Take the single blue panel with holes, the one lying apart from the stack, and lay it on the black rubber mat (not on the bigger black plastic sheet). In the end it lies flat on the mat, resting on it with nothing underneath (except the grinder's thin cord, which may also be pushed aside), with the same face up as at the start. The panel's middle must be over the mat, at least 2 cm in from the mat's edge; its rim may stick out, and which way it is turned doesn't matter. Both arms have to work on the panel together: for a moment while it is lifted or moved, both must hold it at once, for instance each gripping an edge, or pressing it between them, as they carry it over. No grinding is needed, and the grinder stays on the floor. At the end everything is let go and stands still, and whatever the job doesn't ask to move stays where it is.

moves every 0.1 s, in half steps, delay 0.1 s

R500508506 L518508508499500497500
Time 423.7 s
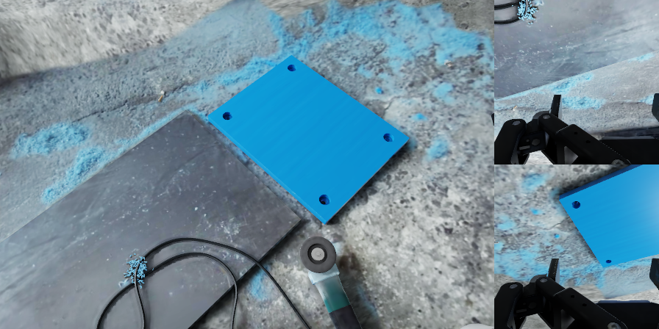C560 R612623344484586548405499469088e646582196 L403627268485589543407502465087e466581132

R499518513497498501500 L536516517497498497500
R497528523495496502500 L555524525496498494500
R496530526495494502500 L557524530496498494500
R493520521 L545518523
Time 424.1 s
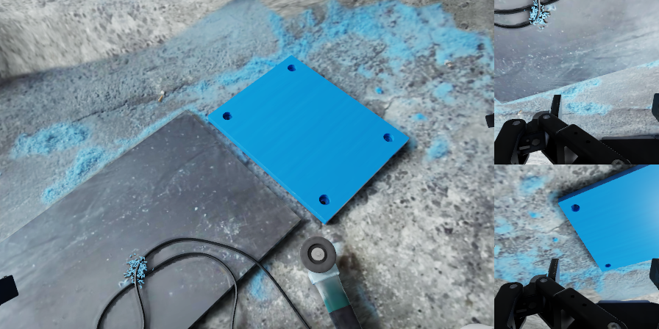C560 R612627347483587545405498467088e646579199 L411631271487590541407504464087e465580133

R497520518497496501500 L546518524497498497500
R499524519495496502500 L555522525496498494500
R497524523495496502500 L552524526496498494500
R494522524497496501500 L549522527498498495500
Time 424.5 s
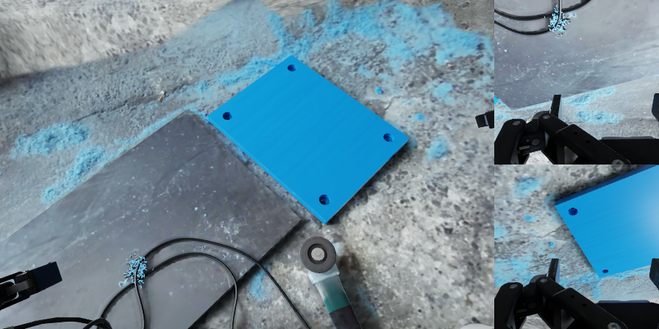C560 R611632351481589542406496465088e647574205 L422635276490592539407506463087e463577135

R493524521497496501500 L552522526496498494500
R497524518497496503500 L552522526496498494500
R495524522495496502500 L549520527496498494500
R497524523495496502500 L554520527496498494500
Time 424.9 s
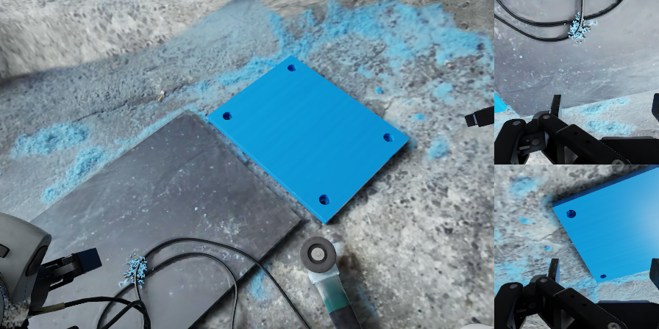C560 R611637354479590539407495463088e647569212 L433640281494593536408509461087e460573140

R495524522 L553520524
R495524522497496503495 L549522527498498495495
R495524522497494503495 L554524527496498494495
R497522523497494503500 L552520526496498494500
